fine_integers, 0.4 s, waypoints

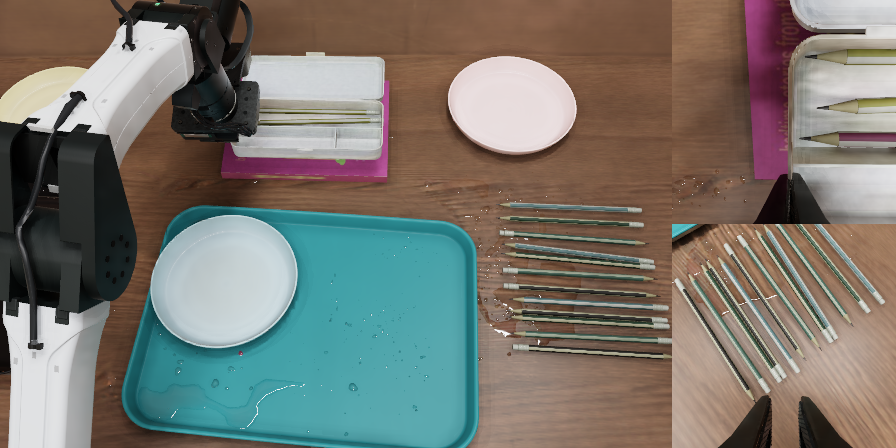R 298 -386 162, 34 44 -83, 80 -61 1, 15. L 538 171 72, 27 -2 -96, -2 -100 1, 2. Camera 1 -14 729, 52 5 -85, 4 -100 -4
29759,-38621,16211,-24985,-12397,-7586,1477,53828,17137,7162,30981,-322,4301,203

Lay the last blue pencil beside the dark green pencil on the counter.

27946,-38286,16611,-24995,-11900,-7773,1396,55213,17587,6362,30893,-419,4304,0
